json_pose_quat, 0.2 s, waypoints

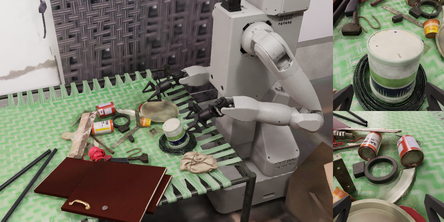R 437 -252 128, 93 -1 -38, -1 -100 2, 89. L 340 114 157, 68 -40 -62, -40 -90 13, 89. Camera 980 1557 1314, -28 -77 -56, -94 34 0
{"right": {"position": [0.437, -0.252, 0.128], "rotation": [0.008, 0.829, 0.001, 0.559], "gripper": 0.089}, "left": {"position": [0.340, 0.114, 0.157], "rotation": [0.150, 0.886, -0.159, 0.409], "gripper": 0.089}}

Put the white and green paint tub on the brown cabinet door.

{"left": {"position": [0.343, 0.110, 0.154], "rotation": [0.145, 0.887, -0.158, 0.408]}}
